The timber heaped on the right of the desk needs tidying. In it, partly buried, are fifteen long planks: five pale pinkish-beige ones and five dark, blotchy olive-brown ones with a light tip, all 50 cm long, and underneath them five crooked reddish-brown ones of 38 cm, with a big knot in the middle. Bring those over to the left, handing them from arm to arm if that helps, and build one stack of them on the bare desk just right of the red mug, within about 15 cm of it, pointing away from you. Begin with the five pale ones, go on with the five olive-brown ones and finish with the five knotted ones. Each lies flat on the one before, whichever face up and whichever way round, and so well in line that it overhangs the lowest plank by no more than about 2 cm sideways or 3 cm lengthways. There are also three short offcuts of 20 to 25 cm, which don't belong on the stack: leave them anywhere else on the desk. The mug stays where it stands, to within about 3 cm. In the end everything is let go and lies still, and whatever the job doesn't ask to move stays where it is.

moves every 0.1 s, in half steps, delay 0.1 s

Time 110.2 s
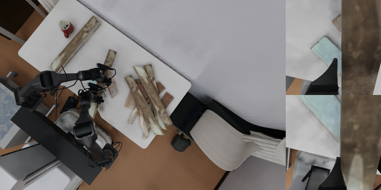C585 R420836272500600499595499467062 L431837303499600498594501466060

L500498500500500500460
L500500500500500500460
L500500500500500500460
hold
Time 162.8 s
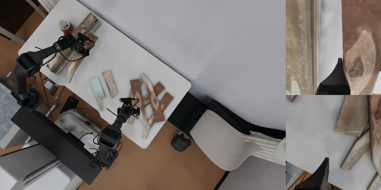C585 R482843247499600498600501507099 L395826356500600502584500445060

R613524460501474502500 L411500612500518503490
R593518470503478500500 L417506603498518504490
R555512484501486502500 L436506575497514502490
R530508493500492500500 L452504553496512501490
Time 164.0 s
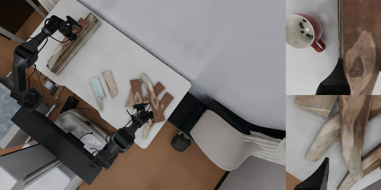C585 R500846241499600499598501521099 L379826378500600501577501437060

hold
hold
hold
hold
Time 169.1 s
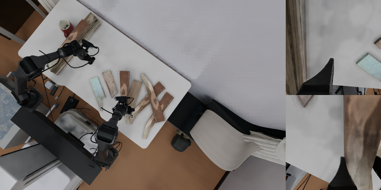C585 R462844254499600497600501498048 L409826335499600498588500453087

R365472564502532499490 L571512399500486500500
R366470568503530498490 L573516398501486502500
R365472567502530499490 L570520397500486503500
R364476562502530499490 L570520397500486503500
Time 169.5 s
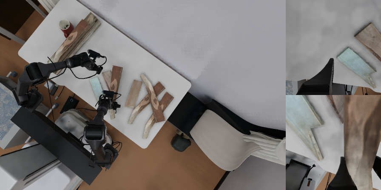C585 R440840263500600498598500482048 L422827318501600499591499459087

R382480553500528500490 L558522411500486503500
R398482547500524500490 L548526421500488503500
R432486533500518500490 L530534447500492503500
R460488523500512500490 L516540468500494503500
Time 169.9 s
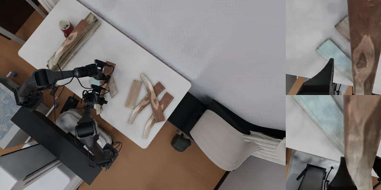C585 R422838270500600498596500471048 L431831305501600499594498465087

R482490513499508498490 L504542485
R493492510 L501542494
R496494508 L503534498
R496494508 L500528497
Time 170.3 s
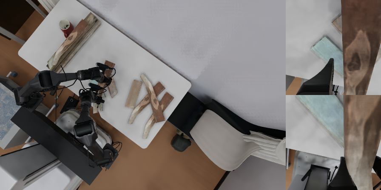C585 R420838271500600497595499467048 L431836304500600498594499466087

R497492510 L498520497
R497492510 L498514497
R499494508 L498510497
R501496504 L498510497
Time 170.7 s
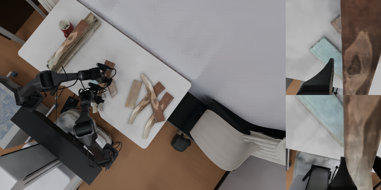C585 R419838272500600497594499467048 L432837304500600498594499466087

L495510496
L496508495
L498506497
hold
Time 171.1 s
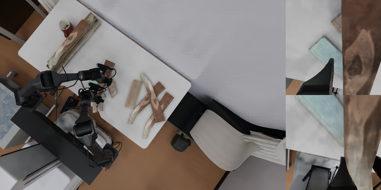C585 R420837272500600497594499467048 L431838303500600498594500467087

hold
hold
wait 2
L500498500501500502460
L500498500501500502460
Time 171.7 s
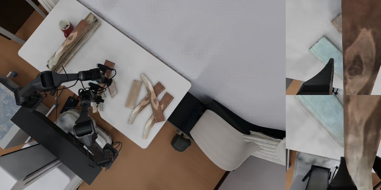C585 R420837272500600497594499467048 L431839303499600498594500466074

L500500500500500500460
L503498500500500500460
L503498500500500500460
L501498502500500500460
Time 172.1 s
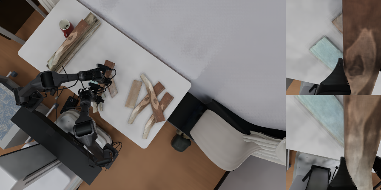C585 R420837272501600497594498467048 L431839303499600499594500466060

hold
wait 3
R497500500501500502540
R497500500501500502540
R497500500500500500540
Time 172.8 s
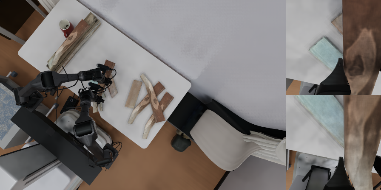C585 R420837272501600497594498467073 L431839303499600499594500466060

R499500498500500500526
R499500498500500500511
hold
hold
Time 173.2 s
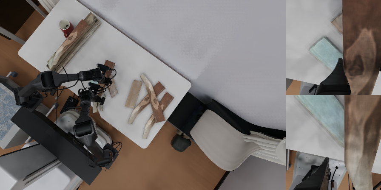C585 R420837272501600497594498467099 L431839303499600499594500466060

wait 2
R503488498
R505476496 L498498501
R530466490500496500500 L486492518500502500490
R555464484499492498500 L474486535500504500490
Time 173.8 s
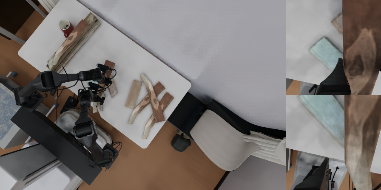C585 R420834273500600500595500468099 L431839303499600499594501466060

R597482472496484498500 L451476564500510500490
R626502465496480498500 L433468593501512502490
R646518461496474498500 L420460613503514500490
R651526464499472498500 L413458621503516500490
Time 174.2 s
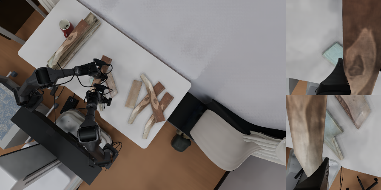C585 R438832268501600497597499476099 L422834316498600498592501462060

R652528469502470499500 L410456623503518500490
R652528469502470499500 L410456623503518500490
R652528469502470499500 L407458620503518500490
R650528467500470500500 L406460618501518502490
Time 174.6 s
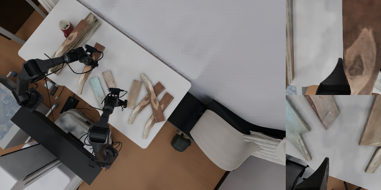C585 R463835264501600499600499492099 L409827337500600501589500454060

R650534463498470501500 L402468616500520503490
R650534463498472501500 L403476618500520503490
R652530469500472500500 L407484620501520502490
R652528473502472499500 L409492621501518502490
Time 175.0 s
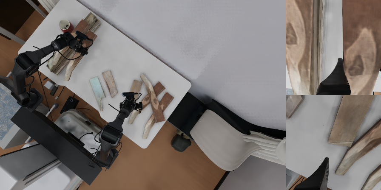C585 R487839258500600498600500507099 L394822358500600502584501446060

R652530469500470500500 L413504608500516503490
R650530467500470500500 L418510594497516502490
R638528464498472501500 L441510564495512504490
R626526465497474502500 L463508540496510501490
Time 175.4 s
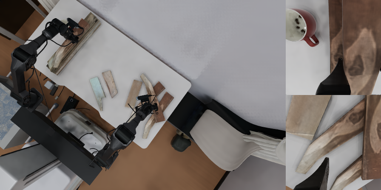C585 R513843254502600501598498522099 L380822376500600504580502440060

R594522472497480502500 L484508515496506501490
R566518478496486505500 L497508500496504501490
R529514486496492505500 L502508493
R510512490498496504500 L501506492
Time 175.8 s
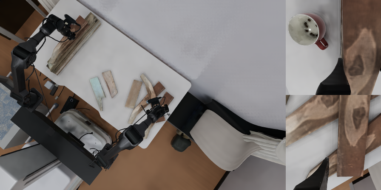C585 R526846251502600500595498531099 L378822379499600503579503438060

R500510493 L501506492
R498508494 L501506492
R498508494 L502506493
R498508494 L502504496
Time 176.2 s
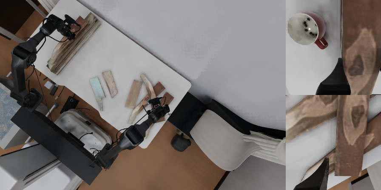C585 R527846251502600500595498532099 L378823378499600502578502438060

R498508494
R499504496
hold
hold
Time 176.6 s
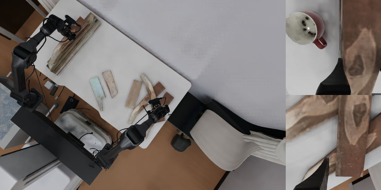C585 R526847250500600500595500531099 L378823378499600501578501438060

hold
hold
R500516500500500500492 L500514500
R500532500499500498492 L500526500
R500530500500500497495 L500526500
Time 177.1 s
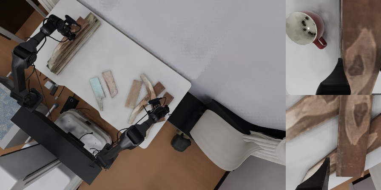C585 R526849249499600499595501531092 L378824378499600501578501438060

R502528503 L500526500
R504526505 L500522500
R501528502 L501520502
R498526501 L501518502
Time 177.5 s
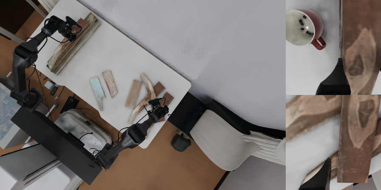C585 R526853250500600499595501531092 L378827377499600500578501438060

R500522503 L501518502
R501520502499500496500 L500514500
R502518503 L500512500
R501518504 L499512498
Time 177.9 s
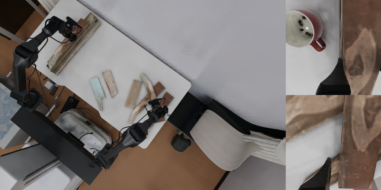C585 R526856249500600499595501531092 L378828378499600501578501438060

R501514504 L499510498
R502508506 L499510498
R504504505 L498510497
R504502505 L498510497
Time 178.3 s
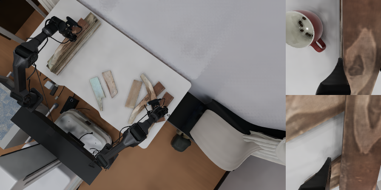C585 R526858249500600499595501531092 L378829378499600501578501438060

R504502505 L498510497
R503502508 L499508498
R502502506 L499508498
L499508498
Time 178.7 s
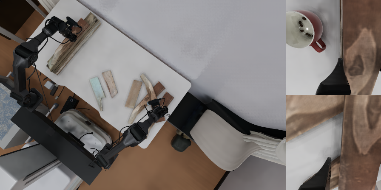C585 R526858249501600499595499531092 L378829378499600501578501438060

L499508498
L499506498
L499506498
L499506498
R500500500500500500460 L499506498500500500524
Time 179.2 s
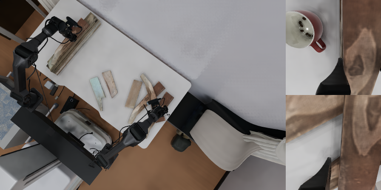C585 R526858250501600499595499531092 L378829378499600502578501438060

R500498500500500500460 L499506498500500500524
R499500498500500500460 L499506498500500500520
R499500498500500500460
R500500500500500500460 L501492504
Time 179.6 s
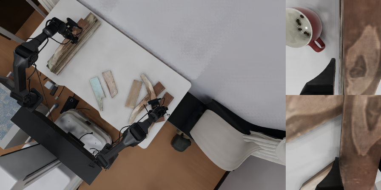C585 R526858250501600499595499531066 L377831377499600500578501438082

R500500500500500500460 L502490506
L502492506
L501484504
L501478504
R500498500 L506462495
R500496500 L512444489502498499500
R499482498 L524440469500494500500
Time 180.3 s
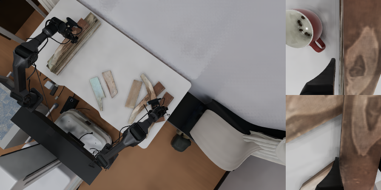C585 R526858250501600499595499531066 L378828377500600502578501438082

R499466498501500502490 L536444448499492498500
R481446502500504503490 L549464428497490500500
R468432507501506504490 L553482415496490501500
R431436512501512504490 L557494410496488501500
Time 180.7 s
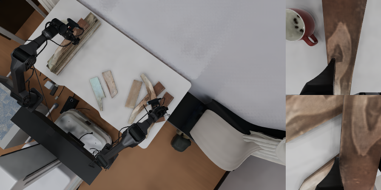C585 R525852250502600499595498530066 L385821368500600501580501441082

R402446519501516504490 L558498411498488501500
R372462526501522504490 L561496414500486500500
R360472533501526502490 L560496417502486499500
R356476535503528500490 L559498418502486499500
